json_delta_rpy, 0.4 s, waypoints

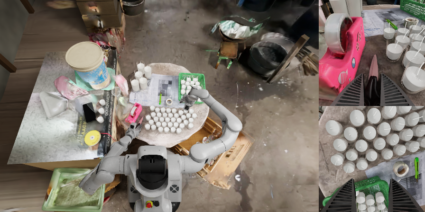R 571 -270 171, 29 2 -96, 33 93 12, 82. L 444 145 18, 73 -23 -64, -30 -95 0, 38. Camera -134 -23 1453, 47 -1 -88, -1 -100 1

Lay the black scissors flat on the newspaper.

{"right": {"position": {"x": 0.2, "y": -0.2, "z": 0.2}, "grip": 0.70}, "left": {"position": {"x": -1.1, "y": -1.9, "z": -0.6}, "rotation": {"roll": -0.1, "pitch": 0.1, "yaw": -0.1}, "grip": 0.25}}
